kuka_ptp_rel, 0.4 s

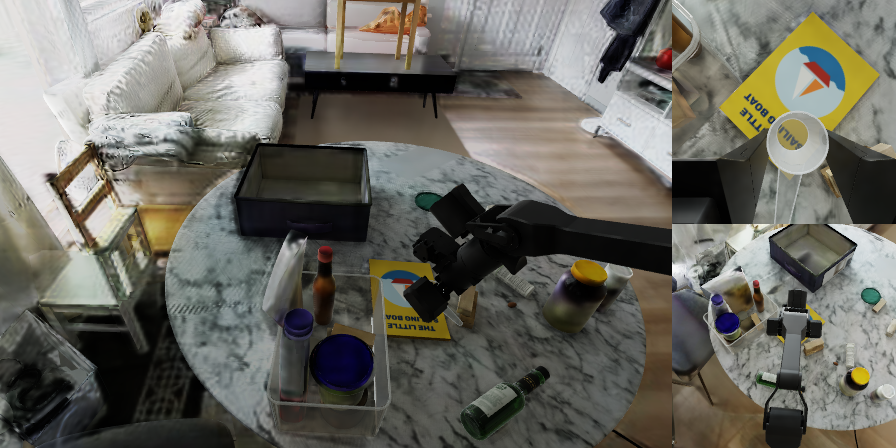R joints 1 129 107 -43 -1 -2, 533 13 75, 41 2 -91, 6 -100 1, 40. Camera 289 462 608, 59 -51 -62, -63 -77 4

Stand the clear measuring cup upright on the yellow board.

PTP_REL {A1 -0.04, A2 0.35, A3 -1.47, A4 1.72, A5 -0.03, A6 -0.05}
GRIP(30.5)
